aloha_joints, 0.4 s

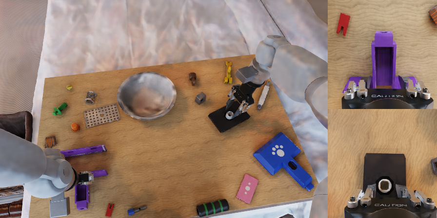R joints -143 -66 66 43 49 29 -67, 602 -260 126, -12 23 -97, 87 49 0, 41. L joints 107 66 -30 -129 12 11 16, 342 267 115, 25 5 -97, -16 99 1, 56. Camera 86 -6 977, 53 0 -85, 0 -100 0
[1.876, 1.148, -0.532, -2.257, 0.215, 0.190, 0.285, 0.56, -2.495, -1.155, 1.159, 0.746, 0.856, 0.509, -1.171, 0.40]

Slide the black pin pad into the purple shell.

[1.893, 1.140, -0.540, -2.246, 0.224, 0.198, 0.289, 0.52, -2.502, -1.157, 1.156, 0.746, 0.852, 0.504, -1.164, 0.37]
